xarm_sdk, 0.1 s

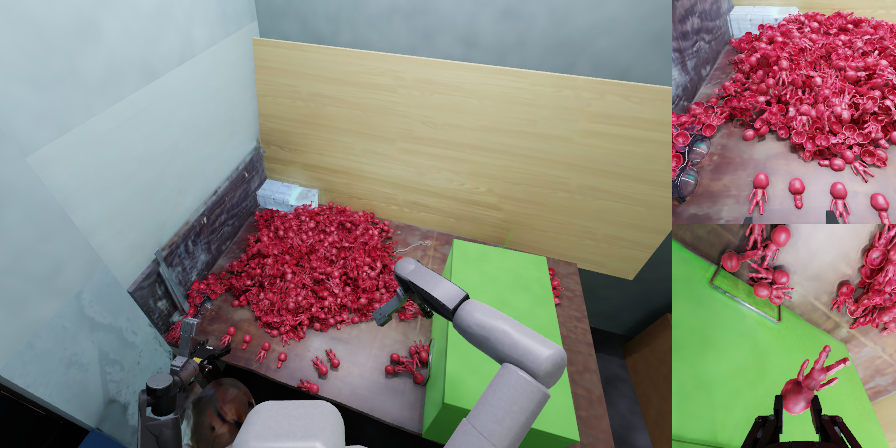R 489 -345 287, 16 -37 -91, 95 31 5, 25. L 463 320 177, 77 -22 -60, -27 -96 1, 70. Camera -57 -41 1235, 70 -3 -71, -5 -100 0
right.set_servo_cartesian([489.1, -344.5, 287.4, 177.0, 23.7, 106.6])
right.set_gripper_position(296)
left.set_servo_cartesian([462.7, 320.2, 176.6, 179.5, -52.8, -15.5])
left.set_gripper_position(850)

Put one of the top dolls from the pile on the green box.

right.set_servo_cartesian([500.0, -352.5, 327.7, 176.4, 24.6, 115.8])
right.set_gripper_position(0)
